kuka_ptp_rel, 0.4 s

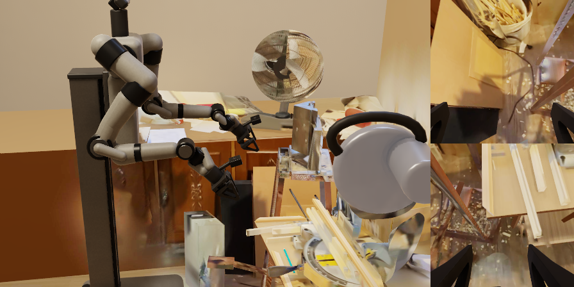R joints 42 15 8 -138 5 50 -2, 412 -244 124, 71 -5 -71, -6 -100 0, 49. L joints 6 15 -1 -97 1 40 0, 581 275 116, 72 11 -68, -4 -98 -20, 89. Torso joints 720. Base. Camera 160 -1811 894, 11 93 -34, 99 -11 0

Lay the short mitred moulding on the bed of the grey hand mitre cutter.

R: GRIP(49.4)
SET_base({forward 19.7, left -2.8, turn_left 1.09})
